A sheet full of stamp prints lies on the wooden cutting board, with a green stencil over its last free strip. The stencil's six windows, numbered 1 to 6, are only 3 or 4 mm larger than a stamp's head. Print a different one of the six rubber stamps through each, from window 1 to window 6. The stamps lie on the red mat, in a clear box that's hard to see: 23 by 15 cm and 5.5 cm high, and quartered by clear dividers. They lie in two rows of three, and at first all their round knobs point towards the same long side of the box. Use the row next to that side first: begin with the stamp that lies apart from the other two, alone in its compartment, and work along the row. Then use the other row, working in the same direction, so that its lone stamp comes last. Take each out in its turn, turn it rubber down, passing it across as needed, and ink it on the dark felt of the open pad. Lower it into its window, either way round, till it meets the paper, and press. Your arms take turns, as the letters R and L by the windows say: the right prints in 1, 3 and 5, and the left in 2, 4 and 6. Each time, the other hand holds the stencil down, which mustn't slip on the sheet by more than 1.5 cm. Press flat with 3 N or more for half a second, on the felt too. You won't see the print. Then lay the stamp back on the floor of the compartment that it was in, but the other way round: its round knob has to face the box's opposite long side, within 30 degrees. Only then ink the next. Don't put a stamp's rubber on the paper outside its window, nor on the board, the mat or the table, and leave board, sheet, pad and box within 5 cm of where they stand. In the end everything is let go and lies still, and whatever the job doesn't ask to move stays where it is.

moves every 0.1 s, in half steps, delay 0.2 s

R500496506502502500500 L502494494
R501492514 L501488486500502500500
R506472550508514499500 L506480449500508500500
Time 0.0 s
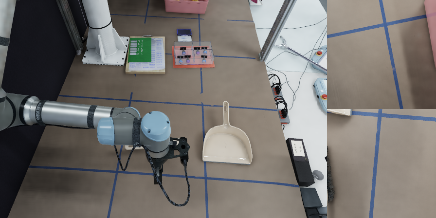C555 R499708329501600500502500400088 L538697741498600505474505403087

R508452586512524497500 L514474415500516500500
R512432635520538499500 L520478366498524500500
R515418675526548498500 L527484328498530500500
R517424703530554500500 L529490299498534500460
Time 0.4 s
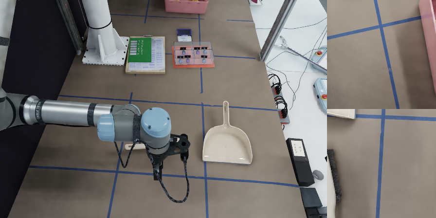C555 R500704336502600503496503400088 L539695735498600505471505404087

R518434721532558502500 L532496281498538500460
R519454729534560503500 L531498273498540500460
R519470735536562505500 L531498269498540500490
R520484737537562509460 L531498267498540500460
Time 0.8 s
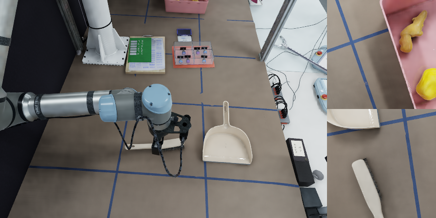C555 R502696360504599515473516405088 L543694711499600505457504410073

R518490737537562511460 L531498265498540500469
R518494739537560513460 L533498265498540500480
R518496739539560515490 L533500265498540500479
R518496739539558517460 L533500265498540500491
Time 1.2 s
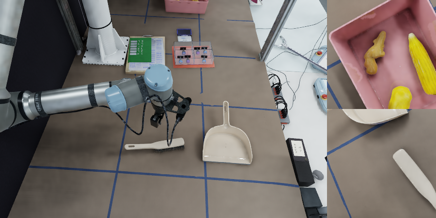C555 R505694388507596528449528418078 L547694683500600504443503418036

R516496739540558519477 L531500265498540500500
R516498737540558521490 L531498263498540498500
R518498737540558523490 L531500265498540500500
R518498737542556525500 L531500265498540500500
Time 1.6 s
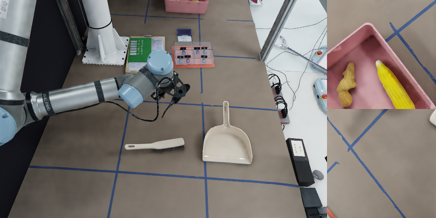C555 R508694416509591541429535439042 L551694655500600503430503429027

R518498737542556527500 L531500265498542500500
R518498739542554529500 L531500265500542500500
R518498739542552531500 L531500267500542498500
R518496739543550533500 L531508267500540498500
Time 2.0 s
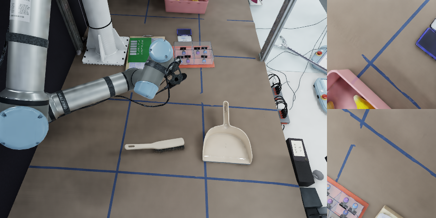C555 R510694445512584553414536463038 L555694627501600502419502441027

R518496737543550535500 L531516265500540498500
R517496733543548535500 L531540265498540500500
R517498729543546537500 L531562265498540500500
R515510699536538531500 L531584263498540500500
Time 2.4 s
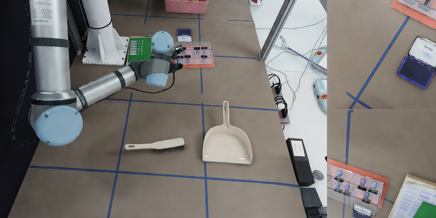C555 R513693473514575565405527488038 L559695600502600502410503456027

R513522670532532528500 L531602263498540498500
R509526620522522520500 L531612263500540498500
R506526578515514513500 L531620263500542498500
R501518546509508507500 L529622267500540498500
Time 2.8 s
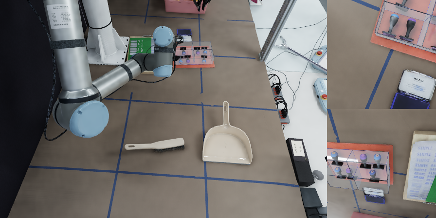C555 R515695496516567573401515507038 L563706572502600501404502471027

R500512524504504504500 L527622269500540498500
R499506512 L523612298500536498500
R500504506 L519602324500530500500
R500502504 L513576375498522500500
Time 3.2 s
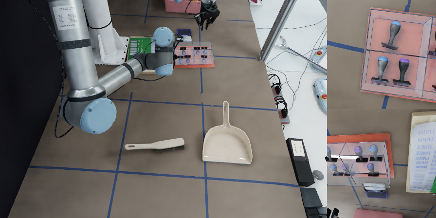C555 R515697501516565575401512511038 L568721545503600501401503487027

L508554415498514500500
L502532450498510500500
L500516472
L499508484
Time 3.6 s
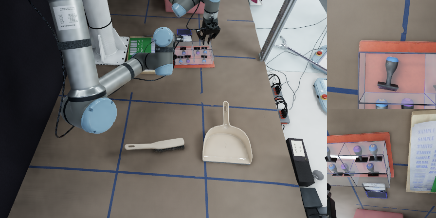C555 R515697501516565575401512511038 L569730531503600500400503496027

L499502490
L499500492
L498500494
L498500494
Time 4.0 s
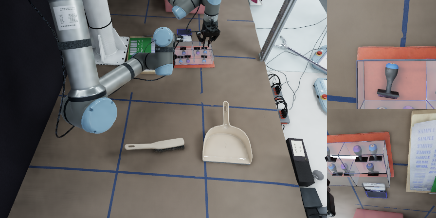C555 R515697502516565575401512511038 L569731529503600500400503497027

hold
hold
hold
hold
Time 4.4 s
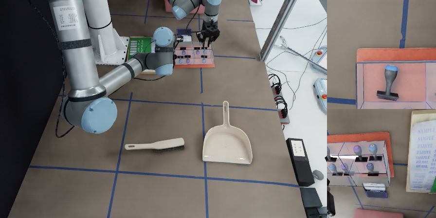C555 R515697502516565575401512511038 L569731528503600500400503498027

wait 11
L500500496500504498500
L497500488500508496500
L492506473501518490500
L487514457501528486500
L489536457499526486500
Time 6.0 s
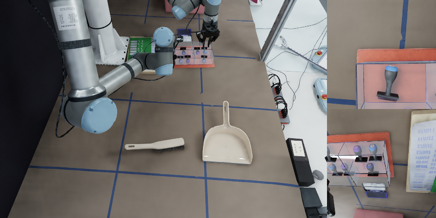C555 R515697502516565575401512511038 L569731528504600500400504499027

L493554460499522488500
L500578472499514492500
L505594482500510496500
L507592487
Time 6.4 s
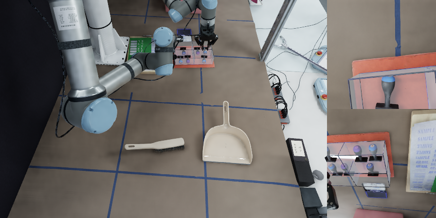C555 R515697502516565575401512511038 L568736523510600499401510509027

L505584492
L504562494
L502542496
L500524496500500500473
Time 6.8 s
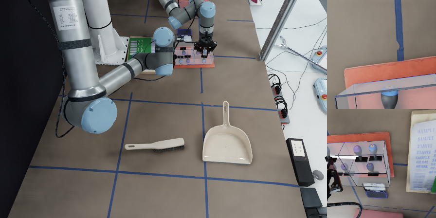C555 R515697502516565575401512511038 L569746522510599499401510512027

L500512496500500500473
L500506496500500500473
L500502496
L500500496500500500486
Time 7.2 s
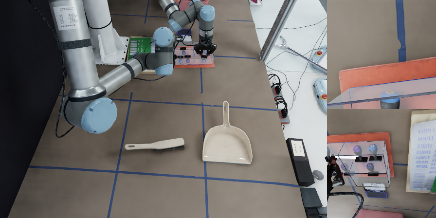C555 R515697502516565575401512511038 L569749522510599499401510512013

L498500496500500500490
L498500498500500500490
L498500498500500500490
hold
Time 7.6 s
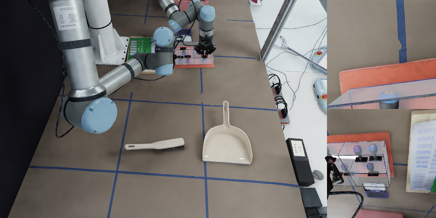C555 R515697502516565575401512511038 L569749522510599499401510512009

hold
L498492500
L498486500
L494454500
L492424505
L491396509
L489374511498500500490
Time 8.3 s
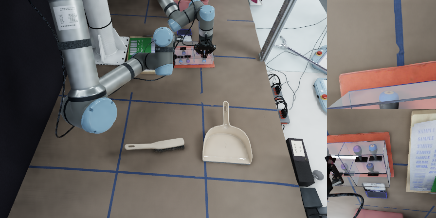C555 R515697502516565575401512511038 L568746521510599499401510512009

R501502518 L470382524486500501490
R503506536500500502500 L449394536476502502490
R506514584500502504500 L410412559454502501490
R507522624500504506500 L380426579438504503490
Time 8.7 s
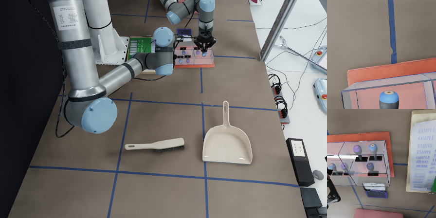C555 R515697502516564575401512511038 L565733522510599496401510512009

R510528662501506508500 L351432595422504504490
R512532688503508508500 L329434607412506506490
R511530680502508506500 L318434610406506507490
R510526664500506506500 L310434612404508507490
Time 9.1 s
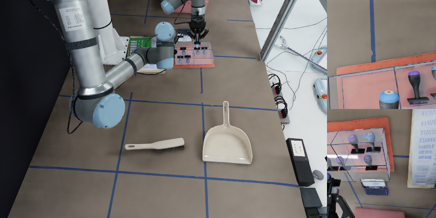C555 R517699518516565575401510512038 L551725531509595470401512510009

R505520620500504504500 L329438601416508506490
R502514582 L350444589426506505490
R500510548 L393458566448504504490
R500506526 L427470547464502503490
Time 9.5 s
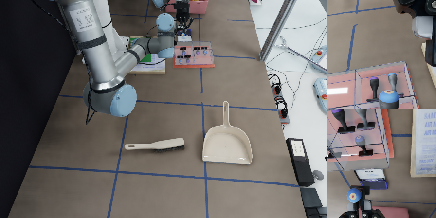C555 R518702536516564575401508515038 L530718543505577437401513508009

R499504514 L458482529480502501490
R498504506 L479490518488500501490
R498504504 L491494509
R498504502 L496496504
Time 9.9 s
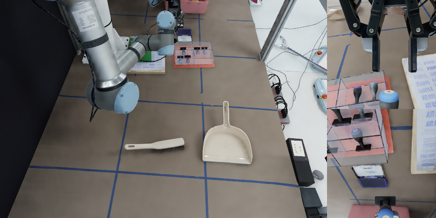C555 R518702538516564575401507515038 L521715548504568426401513507009

R498504502 L498498504
hold
hold
hold
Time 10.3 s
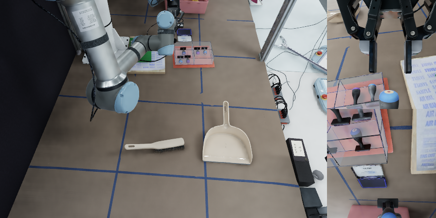C555 R518703539516565575401507515038 L521714548504566425401513507009

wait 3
R502498506
R505498512500500502500
R508510525
R511524539
R511534545
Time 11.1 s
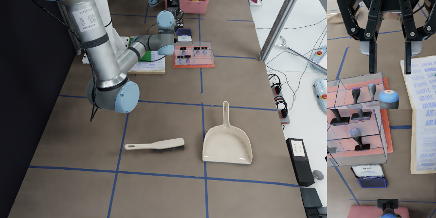C555 R518703540516565575401507515038 L520714549504566425401513507009

R510540551
R507532542
R506524532
R503514520500500500462
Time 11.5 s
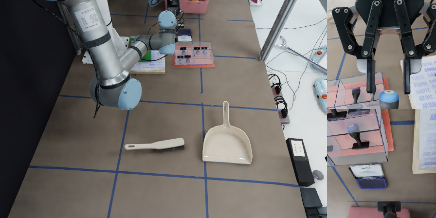C555 R520707545516565575401506515038 L521714549504566425401513507009

R501508510500500500462
R500504506500500500462
hold
R500500502500500500473
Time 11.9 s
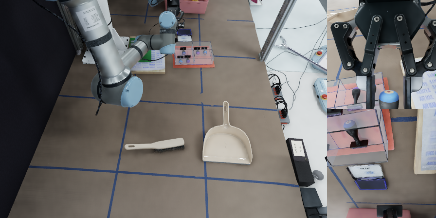C555 R520709547516565574401506515027 L521714549504566425401513507009

R500500502500500500477
R500498500500500500477
R500498500500498500477 L500498498500500500519
L500498498500500500519
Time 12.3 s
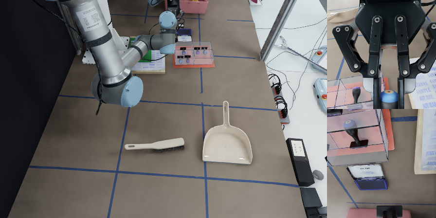C555 R520709547516565574401506515023 L521714549504567425401513507009

L500496502500502500519
L500492506500500500519
L500478528500500498512
L500466548
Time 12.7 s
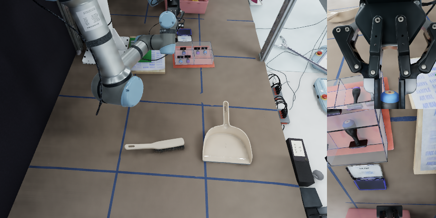C555 R520709548515565575401506515023 L521714549504567425401513507029

L502476580
L506488604
L505498592
L503502574
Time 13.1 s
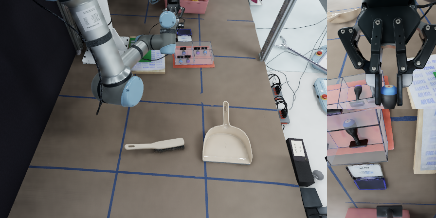C555 R520709547515565575401506514023 L521711555504567426401514507029

L502502548
L500502528
L501500516
L501500508
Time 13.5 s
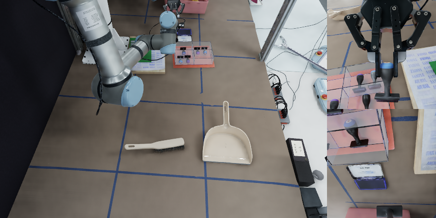C555 R520709547515565575401506514023 L521712563504567426401514507029

hold
hold
hold
hold
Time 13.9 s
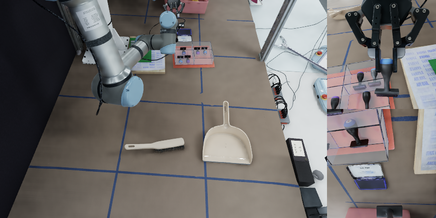C555 R520709547515565575401506514023 L522712565504567425401514507029

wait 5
L500500500500500502471
L500500500500500502471
L492502501502500502471
L486506501
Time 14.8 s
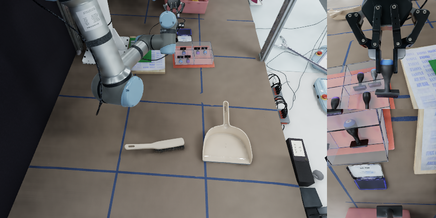C555 R520709547515565575401506514023 L522711564504566425401514507029

L454516501506500502485
L418524500508500503500
R502502506496500500490 L371536497515500507500
R505504512 L333546498517500509500
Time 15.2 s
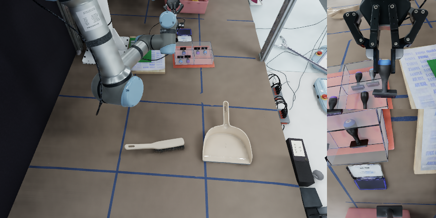C555 R520709547515565575401506514023 L519712564504568426401513507000

R519514543480498501490 L307552496521500510500
R534522574468496502490 L289556498523500512500
R552538612448492506490 L281558498525500512500
R569548645434488509490 L277558498525500512500
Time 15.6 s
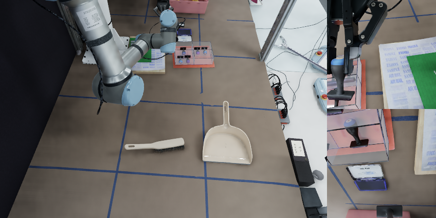C555 R521710550515568572401506514023 L499718563501573432401508507000

R579554667425486512490 L293562499523500510500
R586556680419484514490 L311564500521500510500
R581552674421484514490 L356572501517500507500
R574548665425484516490 L396580502510500505500
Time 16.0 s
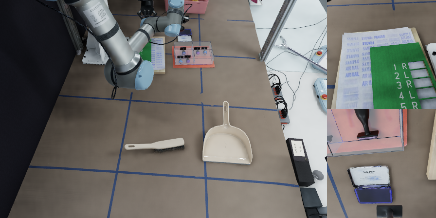C555 R530717568509586551400506508023 L473725563497579439400503508000

R556550628443488512490 L436582503506500504500
R541554593457490509490 L464584503
R524562556474494506490 L480566501
R512568531484496503490 L490548501
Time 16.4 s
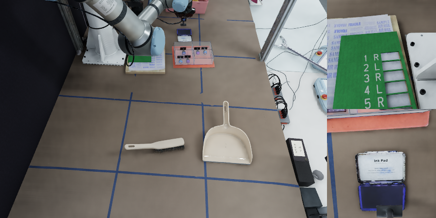C555 R539724586502597525400501501023 L461735563496582443400500508000

R505558518492498501490 L494530500
R503546510 L496518500
R500530506 L498510502
R500516504 L498506502
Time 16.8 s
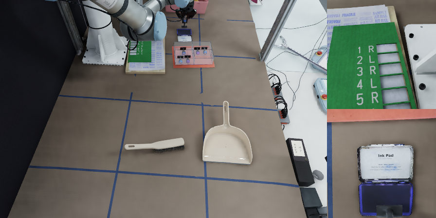C555 R540731590500598518400500500023 L460740563495582443400500508000

R500508504
hold
hold
hold
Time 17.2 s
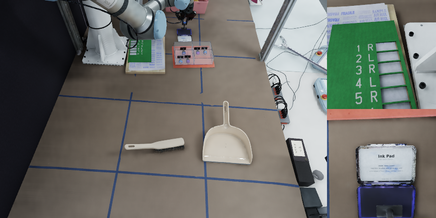C555 R540734590500598518400500499023 L460741563495582443400500508000

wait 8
R502506502
R506512504
R506528506
R506542506
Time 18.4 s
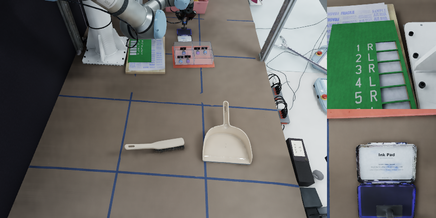C555 R541734591500598518400500499023 L460741563495582443400500508000

R504546504
R502544504
R500536498
R498528496
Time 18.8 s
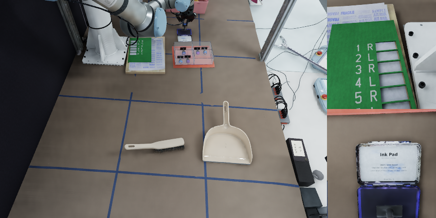C555 R541738591500598518400500499023 L460741563495582443400500508000

R498518494
R495516490
R495514490
R495514488
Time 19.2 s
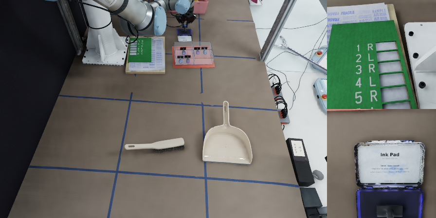C555 R542740592501598519400501499023 L460741563495582443400500508000

R495514488
R495514488
R495514488
R495514488
R495514490
R495514490
R495514490
R495514490
R495514490
R495514490
R495514490
R495506490
R495500490
R495474488
R495450488
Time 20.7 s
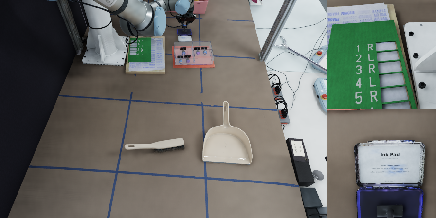C555 R542740592501598519400501499023 L460741563495582443400500508000

R485438483
R476432476
R444448448
R410466424
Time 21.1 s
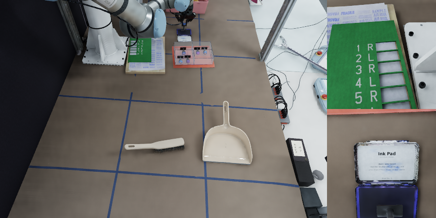C555 R540734591500598518400500499023 L460741563495582443400500508000

R374482399
R343494383
R328498370
R317498363
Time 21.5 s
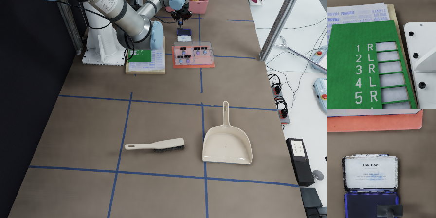C555 R529730582500598518400501499023 L460741563495582443400500508000

R313498359
R313498359500498502490
R311498358 L504500500
R311498358 L506500500
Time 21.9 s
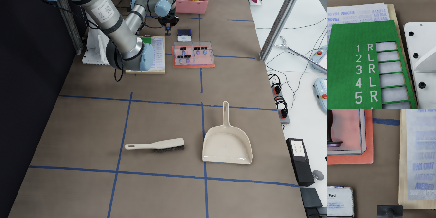C555 R507730566500598518400500499023 L460741563495582443400500508000

R311498360 L510508497
R313498359 L512518497
R317498363 L510526497
R322498365 L508530497
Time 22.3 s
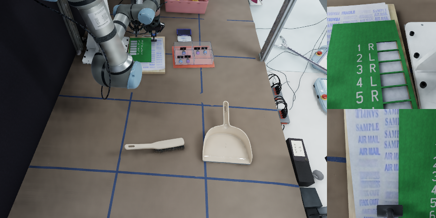C555 R484730550499598518400500498023 L461741563495582443400500508000

R347500383 L504526500
R372500401 L502522502
R413512430 L500514502
R445522456 L500508502
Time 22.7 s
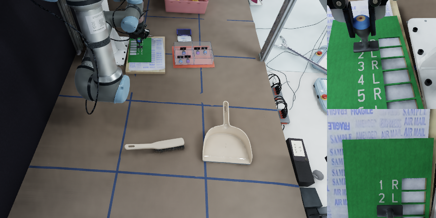C555 R463731535499598518400500498023 L461745563495582443400500508000

R468522474 L500506502
R485520487 L500506502
R491514493 L500504502
R498510496 L500504502
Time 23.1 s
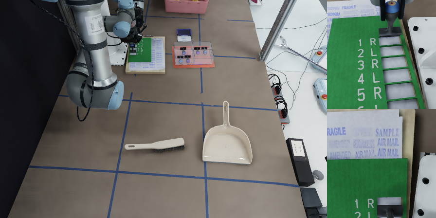C555 R457733530499598518400500498023 L461745563495582442400500508000

R498508496 L500504502
R500506496 L500504502
R500504496 L500504502
R500502496 L500504502
